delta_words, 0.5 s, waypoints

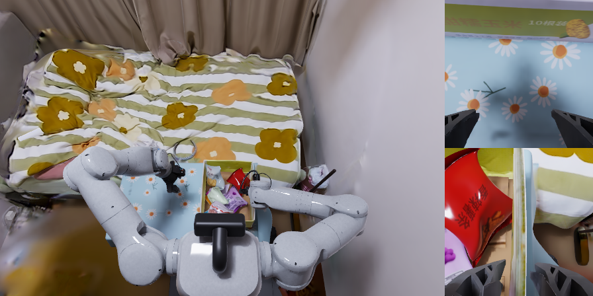R 149 1194 455, 3 91 41, 100 -1 -4, 27. L -208 1162 482, 26 96 0, 0 0 -100, 61. Camera 1311, 0 86 50, 100 0 0

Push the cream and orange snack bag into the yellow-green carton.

R up 35 away 4 tipaway 0 open 1 L right 1 up 1 away 1 tipaway 0 open 1
